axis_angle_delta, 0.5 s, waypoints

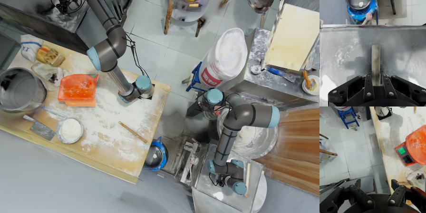R -326 -801 439, 0 0 -100, 92 -39 0, 88. L 567 458 61, 0 -1 -100, -98 19 0, 24. Camera 350 -71 1379, -16 -3 -99, -20 98 0

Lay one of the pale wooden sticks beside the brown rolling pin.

right position: 0.0 0.0 -0.1
left position: -0.1 0.0 0.8; rotation: -0.03 -0.66 0.75 0.1; gripper: 0.0
